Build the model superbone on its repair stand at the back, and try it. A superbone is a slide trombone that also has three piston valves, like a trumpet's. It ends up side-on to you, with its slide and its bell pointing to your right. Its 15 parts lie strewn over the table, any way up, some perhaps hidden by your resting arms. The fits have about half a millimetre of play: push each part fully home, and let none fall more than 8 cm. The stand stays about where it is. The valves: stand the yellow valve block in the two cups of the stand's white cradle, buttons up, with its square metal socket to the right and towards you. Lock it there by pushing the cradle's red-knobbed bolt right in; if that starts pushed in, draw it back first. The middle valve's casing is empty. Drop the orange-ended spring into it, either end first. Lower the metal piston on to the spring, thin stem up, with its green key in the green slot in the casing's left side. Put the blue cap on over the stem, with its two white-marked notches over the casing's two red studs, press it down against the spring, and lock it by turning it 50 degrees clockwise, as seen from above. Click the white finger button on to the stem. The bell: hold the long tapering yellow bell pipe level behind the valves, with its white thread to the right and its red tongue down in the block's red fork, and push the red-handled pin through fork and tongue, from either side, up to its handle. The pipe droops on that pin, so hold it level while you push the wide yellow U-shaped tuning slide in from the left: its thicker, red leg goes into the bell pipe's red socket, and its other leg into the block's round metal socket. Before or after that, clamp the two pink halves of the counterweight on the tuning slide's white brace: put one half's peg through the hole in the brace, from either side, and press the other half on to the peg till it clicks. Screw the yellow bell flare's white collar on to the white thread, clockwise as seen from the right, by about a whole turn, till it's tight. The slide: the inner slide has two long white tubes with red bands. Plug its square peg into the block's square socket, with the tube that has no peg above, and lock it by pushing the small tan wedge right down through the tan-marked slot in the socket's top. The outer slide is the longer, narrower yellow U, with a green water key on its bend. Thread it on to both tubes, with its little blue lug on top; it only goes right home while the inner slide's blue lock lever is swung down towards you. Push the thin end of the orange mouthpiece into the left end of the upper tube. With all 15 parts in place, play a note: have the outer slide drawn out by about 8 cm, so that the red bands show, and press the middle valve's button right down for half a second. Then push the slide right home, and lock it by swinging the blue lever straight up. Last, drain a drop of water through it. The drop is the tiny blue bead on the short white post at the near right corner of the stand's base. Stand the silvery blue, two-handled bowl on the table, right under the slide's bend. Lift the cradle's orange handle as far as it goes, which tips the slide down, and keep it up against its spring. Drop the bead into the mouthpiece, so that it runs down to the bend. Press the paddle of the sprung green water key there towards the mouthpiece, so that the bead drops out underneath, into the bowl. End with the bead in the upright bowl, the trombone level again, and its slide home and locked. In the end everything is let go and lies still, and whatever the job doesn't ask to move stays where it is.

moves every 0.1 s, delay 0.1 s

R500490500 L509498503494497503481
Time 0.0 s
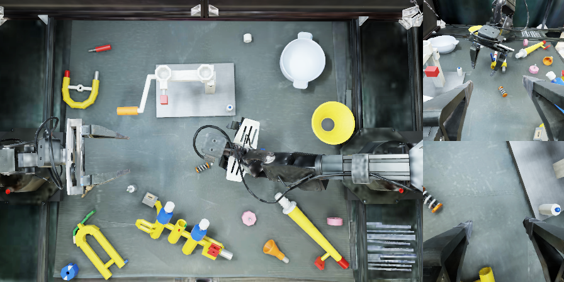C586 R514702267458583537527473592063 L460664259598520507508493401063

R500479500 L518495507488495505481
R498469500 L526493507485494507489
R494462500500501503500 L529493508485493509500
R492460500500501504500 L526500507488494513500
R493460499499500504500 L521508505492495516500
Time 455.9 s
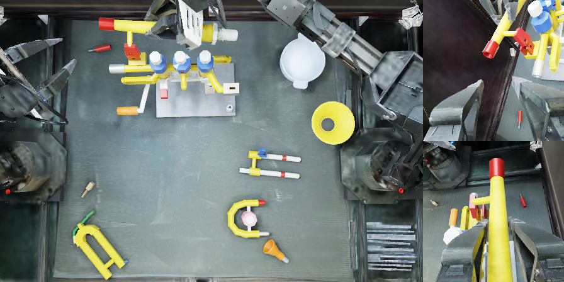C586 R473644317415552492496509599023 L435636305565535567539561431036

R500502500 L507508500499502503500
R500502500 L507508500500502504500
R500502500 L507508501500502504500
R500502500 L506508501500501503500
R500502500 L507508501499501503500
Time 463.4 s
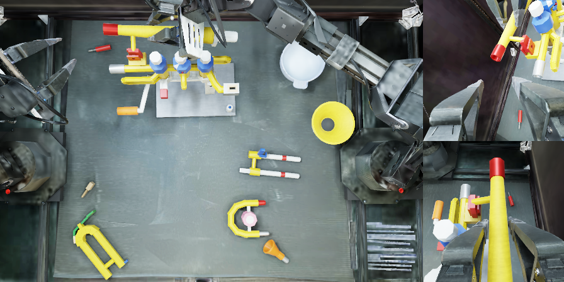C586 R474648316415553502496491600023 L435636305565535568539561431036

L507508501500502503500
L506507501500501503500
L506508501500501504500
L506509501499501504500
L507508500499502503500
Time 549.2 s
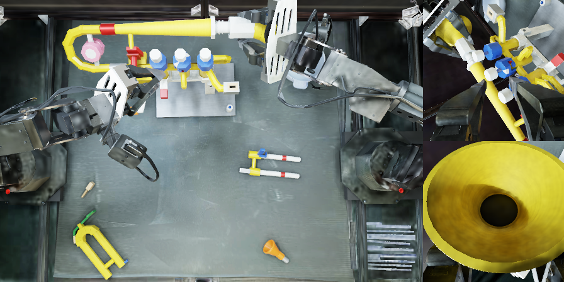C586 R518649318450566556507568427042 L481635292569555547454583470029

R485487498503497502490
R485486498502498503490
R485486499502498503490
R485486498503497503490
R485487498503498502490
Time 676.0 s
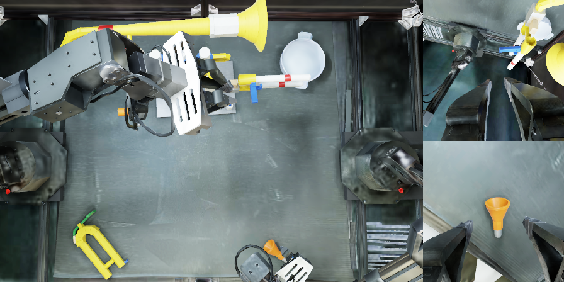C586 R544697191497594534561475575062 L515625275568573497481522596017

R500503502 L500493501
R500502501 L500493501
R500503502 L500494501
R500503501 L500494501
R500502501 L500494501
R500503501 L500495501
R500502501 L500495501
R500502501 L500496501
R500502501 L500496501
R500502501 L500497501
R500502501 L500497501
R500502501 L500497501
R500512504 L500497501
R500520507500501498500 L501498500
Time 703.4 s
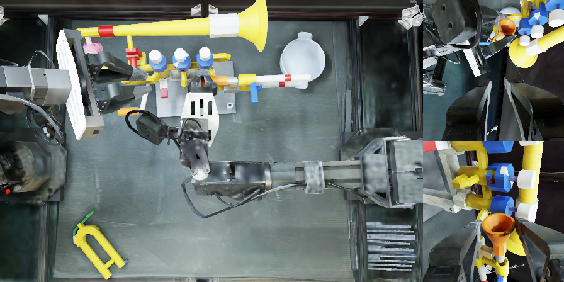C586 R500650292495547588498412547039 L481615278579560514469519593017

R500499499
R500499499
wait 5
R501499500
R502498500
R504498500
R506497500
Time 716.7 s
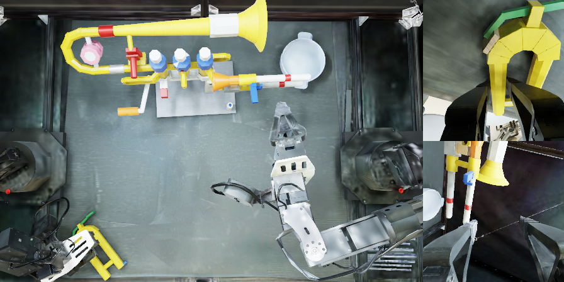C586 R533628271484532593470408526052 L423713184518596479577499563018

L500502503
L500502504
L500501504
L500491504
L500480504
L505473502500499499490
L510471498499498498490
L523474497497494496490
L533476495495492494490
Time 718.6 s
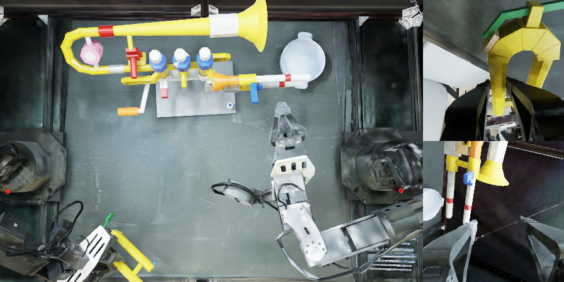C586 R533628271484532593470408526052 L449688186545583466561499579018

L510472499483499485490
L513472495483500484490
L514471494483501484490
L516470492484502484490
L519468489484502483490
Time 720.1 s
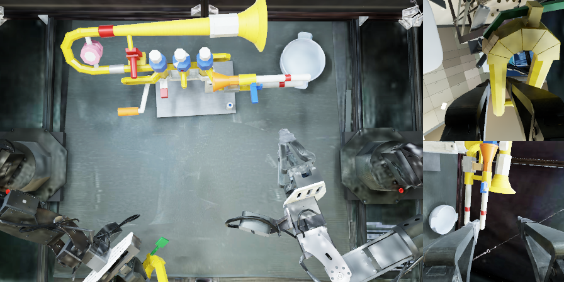C586 R534631259467534588481406529045 L472657180571529436570483569018

R495508469494491513500 L525476498504508483490
R496506473495492510500 L521479500503507486490
R493507470495491510500 L519481501503508486490
R491507468494491513500 L520481501504510485490
R492505473496492511500 L517483502503508487490
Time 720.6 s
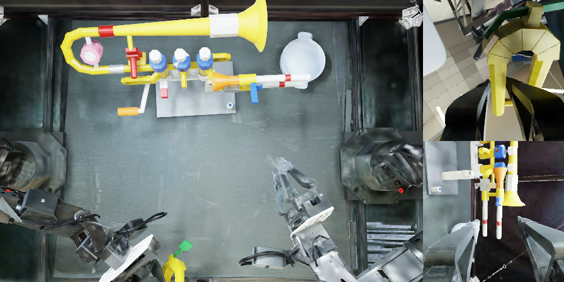C586 R532635245450534580494407536045 L481652180567519428572463558018

R490507470496491510500 L517487505505509488490
R487509468495490512500 L515489504506511487490
R489508471496491510500 L514490505505509489490
R487508470496491510500 L512493508505510489490
R484508467495491511500 L511496509507512489490
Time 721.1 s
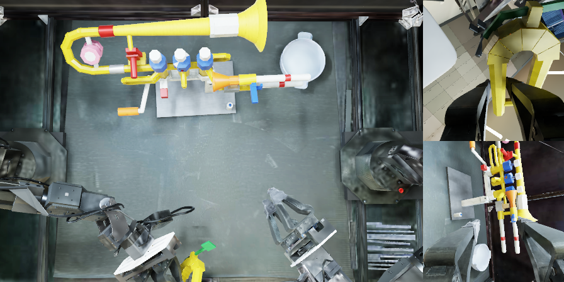C586 R528638233435529570504409542045 L486652183559517421573448544018

R486508471496492510500 L510496510506510490490
R485508469496491510500 L509500515507511491490
R482508467496491511500 L507505517509514491490
R485507473497492509500 L506502516507511493490
R486505475497493508500 L505506523507511495490
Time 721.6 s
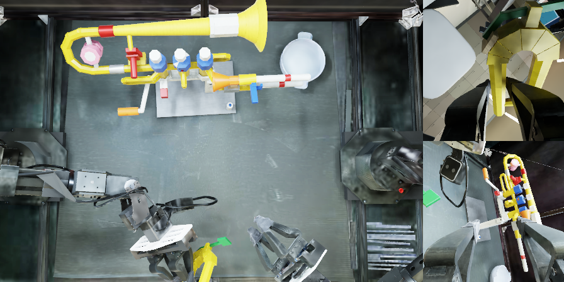C586 R522641220422522559512414549045 L489657190547522415574437524018

R485506475496493508500 L504509528509514495490
R488504481497495506500 L504505524506510496490
R490501484498496505500 L508500527503505498490
R491499487497497505500 L509496527501503499490
R491499487497497505500 L510495529
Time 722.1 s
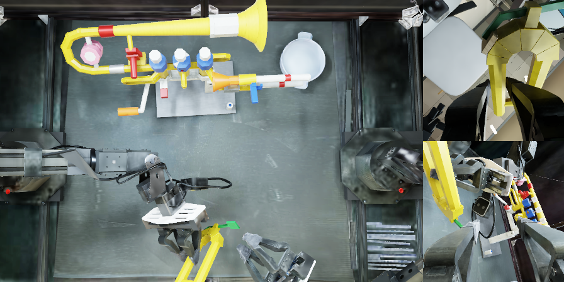C586 R518644213417518553515416552045 L491662201536529411575435509018

R494498490497498504500 L508494521
R495498492498498503500 L509491515
R495497493498498503500 L510489512498500498490
R495498492498499503500 L511489512498499499490
R495498493498499503500 L511489513
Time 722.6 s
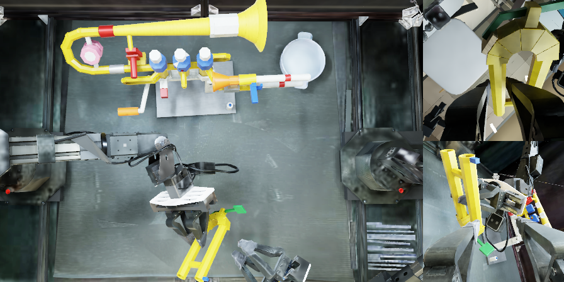C586 R516645210415516550516417554045 L494662208536529411576436510018

R496497494497499503500 L509489510
R495497494497499502500 L507489507498500498490
R494497493497499503500 L507489504497501498490
R494497492498499503500 L504490503497502497490
R494497493498499503500 L501490502497503496490
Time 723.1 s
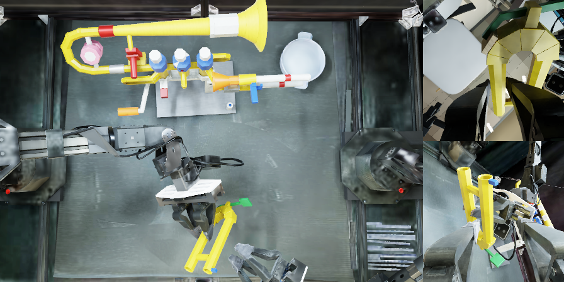C586 R514645209414514548517418555045 L497662210535527410577437511018

R496496495498499502500 L499490502498503495490
R497496497 L499490503498502495490
R498497498 L499490502499502496490
R499496499 L499490502499502496490
R499496498 L500490502499501496490
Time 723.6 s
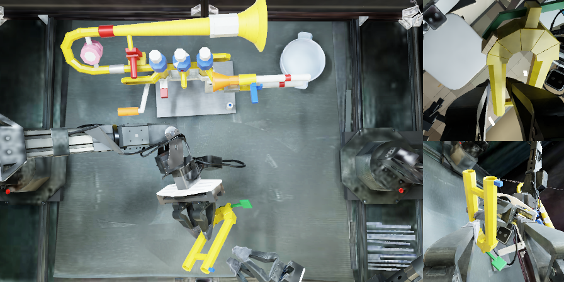C586 R514645208413514547517419555045 L496661210532525409576436509018

R498496498 L500490503499500496490
R499496499 L501490503499500496490
R498496499 L501491502499500497490
R498495498 L501491502
R499496498 L501490502500500497490
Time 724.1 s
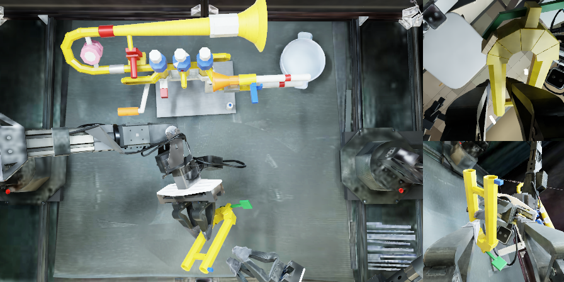C586 R514645208413514547517419556045 L496661210532525408576435509018

R499496499 L501490502500500497490
R499496499 L501490502500500497490
R499496499 L501490502499500497490
R499496499 L501490502499500497490
R499496498 L501491502
R499496499 L501491501
R499497499 L501492501
R499498499 L501492501
R499498499 L501492501
R500498500 L501492501
R500498500 L501492501
R500498500 L500493501
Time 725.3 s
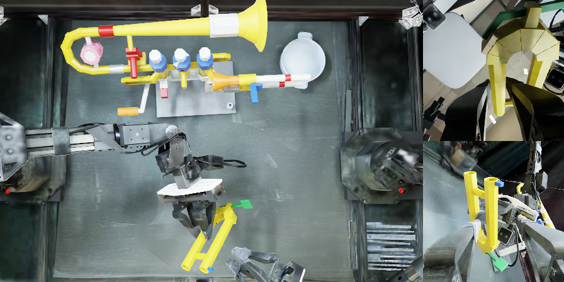C586 R514645207413514547518419556045 L496661211532524408575435509018

L500494501
R500498500 L499495501
L499495501
R500498500 L499495500
L499495500
L500496500
L500497500
hold
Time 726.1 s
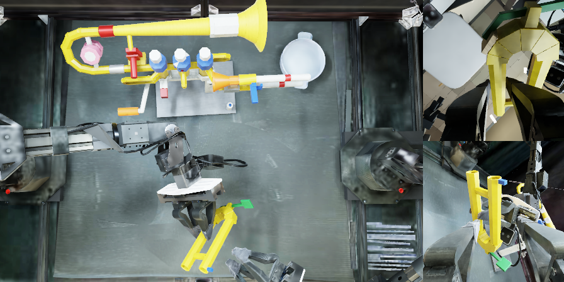C586 R514644207413514547518420557045 L496660211532523408574434509018

hold
R493502503
R488504507499500501500
R489505507
R488506510
R489507508
R490507508
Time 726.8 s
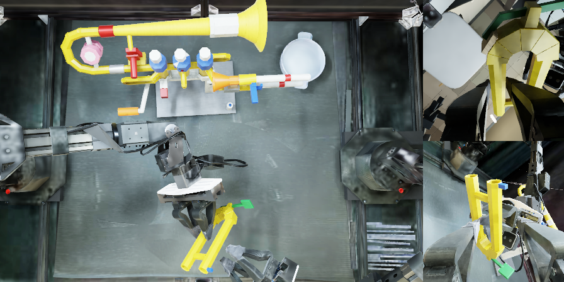C586 R510645209412513546519421558045 L496659211533523408574433509018

R490505507
R490505506
R492504506
R493504506
R493504506
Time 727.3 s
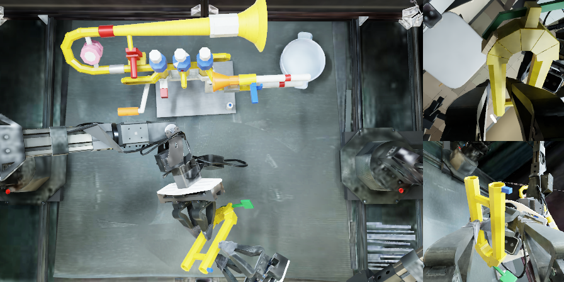C586 R507646210412513546519421558045 L496659211533523408574433509018

R493504506
R493504507
R495504505
R496503504
R497503503
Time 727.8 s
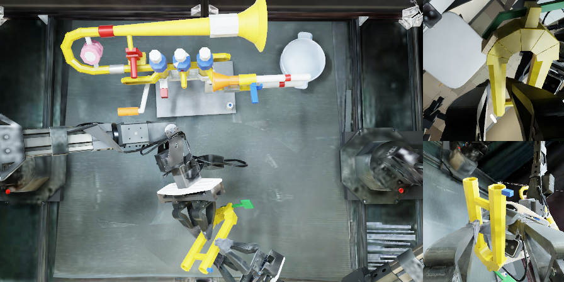C586 R506646211412513546519421558045 L496659211533523408574433509018

R497503503
R498503504
R498503504
R498503504500500500460
R498503504500500500460
R498504504501501500470
R499504505501501499483
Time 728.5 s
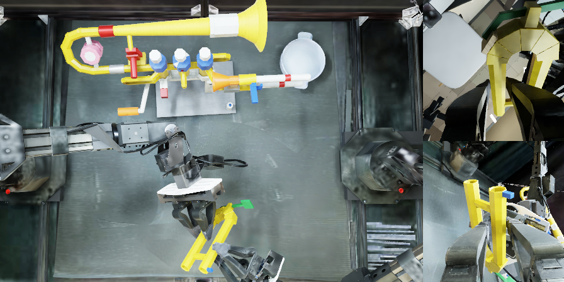C586 R505646211412513546519421559018 L496659211533523408574433509018

R499504505501501499483
R499504505501501499483
R499504505
R499504505
R499504505
R499504505
R499503504
R499503504
R499503503
R499503503
R499503503
R499503503
R499503503
R499502503
R499502503 L500499499500500500514
R500502504 L500499499500500500514
R500502503 L500499499500500500512
R501500498
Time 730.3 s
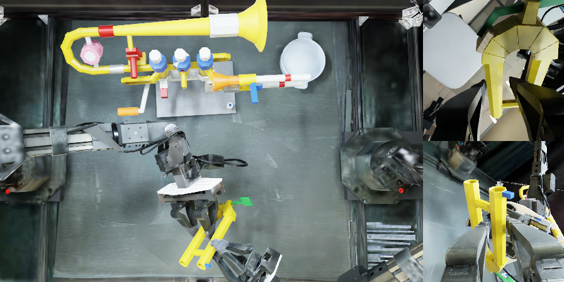C586 R504647213413513547520421558018 L497659211533523408574433510030

R502500495
R503499493
R503499493
R503499494 L495499510
R503499493 L492496520
R503499494 L491492526500499501500
R503499493 L491490528501497501500
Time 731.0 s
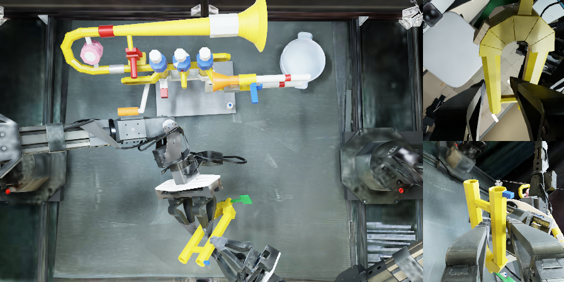C586 R504647213413513548520421557018 L495658214532523408573433508031

R502498493 L494482527503493500500
R503499492 L496477525505490499500
R515499502499500498490 L499476524507489498500
R527500511499502495490 L500477525508488498500
R531496515498503495490 L501482524508488499500
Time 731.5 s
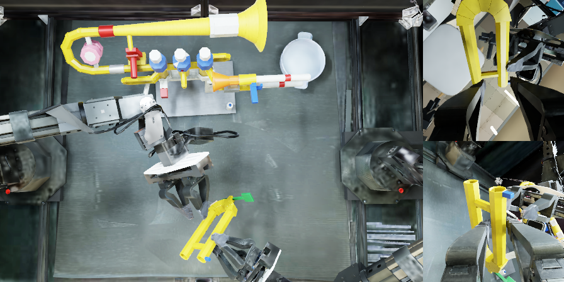C586 R507649217415516550519420557018 L494646225545529415569429512031

R533495516498503494490 L502483525508488498500
R535496516498503493490 L503484528508488498500
R536498519497504493490 L503482531508487498500
R536498520497504493490 L504482533508487497500
R536499521497504492490 L504484534509487497500
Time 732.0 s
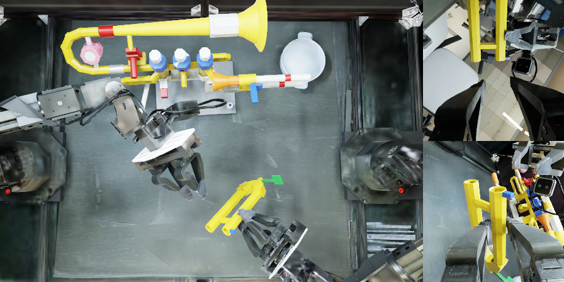C586 R520648228422526557515420558018 L494637235560536429564425516031

R535499522498504492490 L505484535509487497500
R523499512499502495490 L504491525506491498500
R523500514499503495490 L504492527505491498500
R526502519499503493490 L504493531506489499500
R531501525498505492490 L504489538508487498500
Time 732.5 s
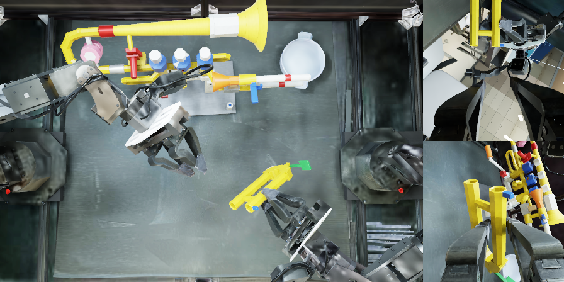C586 R531648237430535562511420558018 L495631246571540443558420517031

R521501517498503494490 L504494528506491499500
R521501517498504494490 L504494529506491498500
R524502520499504492490 L504495534506490498500
R529502526499505491490 L505492542508487497500
R520502517499503494490 L504496531505491499500
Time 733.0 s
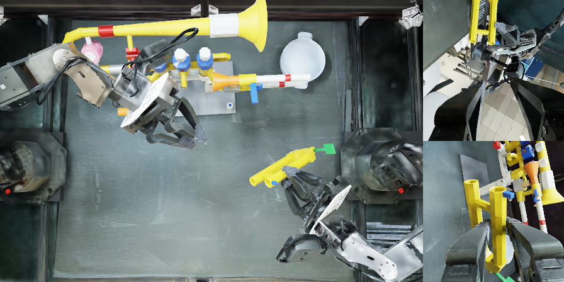C586 R542648249440544567507420560018 L496627259581542458552416517031

R519502518499503494490 L504497532505491499500
R522503522498504492490 L504498537506490498500
R527503528498506491490 L504496546508487497500
R518502518499504494490 L503498533506490498500
R518503518499503493490 L503499532506491499500
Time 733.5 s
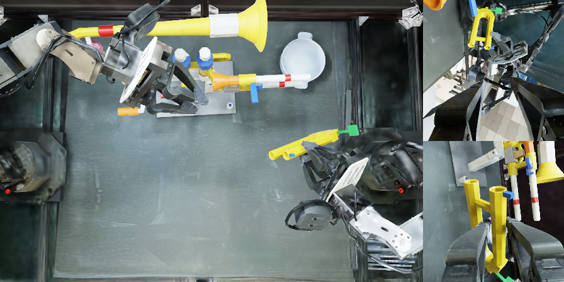C586 R550648259450551570505421561018 L497625271586542472547414517031

R520503521499503491490 L504500535507491498500
R525503529498505490490 L504500544507489498500
R517503519498504494490 L503503533505492499500
R516504519499504493490 L504506529504494500500
R517504521499503491490 L504507529504494500500
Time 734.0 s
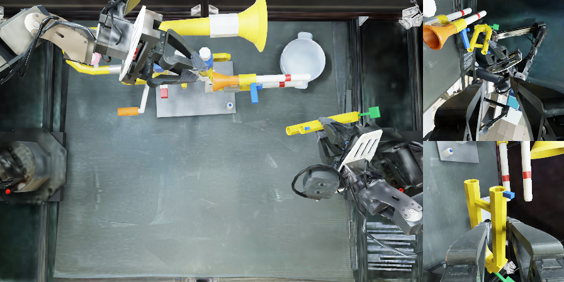C586 R559649270462558572501422563018 L498622284591540486542410515031

R522504529498505490490 L504506534505492500500
R523504532497507490490 L504507533505493500500
R522504532497507490490 L504508529504494500500
R518504527498505491490 L503509525503495500500
R513503524498504492490 L503509522502495500500
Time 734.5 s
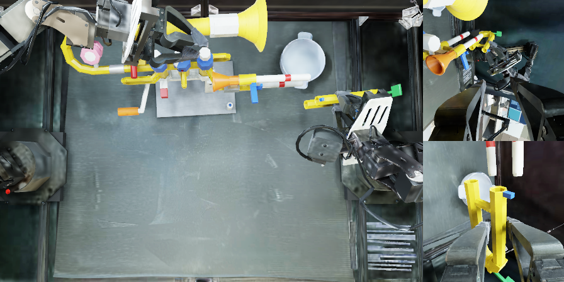C586 R569650286480564574497424565018 L498622294592539496539409513031

R509503520498503493490 L504509518502496501500
R506502518498502494490 L504510516502497501500
R501501514498502495490 L503510515502498501500
R495499512498501497490 L502510515
R492498507 L502509513
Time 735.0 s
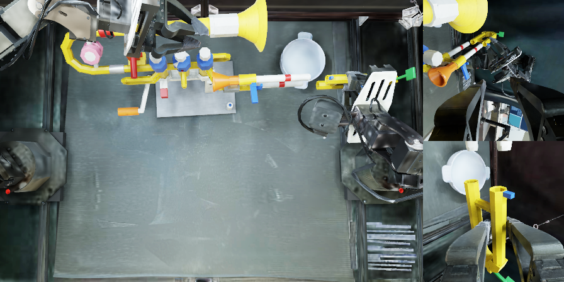C586 R573651294491567574495426567018 L499623299593538500538408512031

R489498502 L503508511501498501500
R486498499 L503508510
R485498499500498499490 L503509510
R484498498 L502509509
R484498498 L502508508
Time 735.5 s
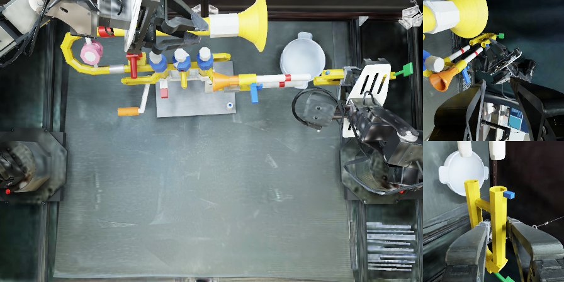C586 R571651296493568573494426567018 L499624300593538501537408512031

R485497497 L502509508
R486497497500497501490 L502508508
R488497496500497502490 L503509507
R489498496500497501490 L502508507
R490498496500497501490 L502508507
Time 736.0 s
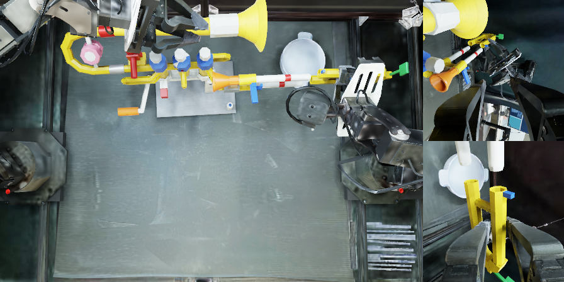C586 R570651296494568573494426567018 L499624300593538501537408512031

R490497496500497501490 L502508507
R490497496500497501490 L502508507
R490497496500497501490 L502508507
R491498496500497501490 L502506505
R491498495500497501490 L501504504
